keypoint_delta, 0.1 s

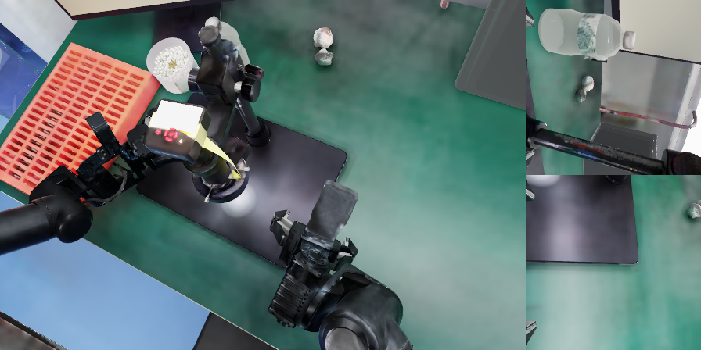R -50 742 156, 5 85 53, 88 21 -43, 103. L -299 750 393, 79 12 60, 61 -18 -77, 103. Camera 850, -18 93 33, 98 19 0

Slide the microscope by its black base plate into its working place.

done
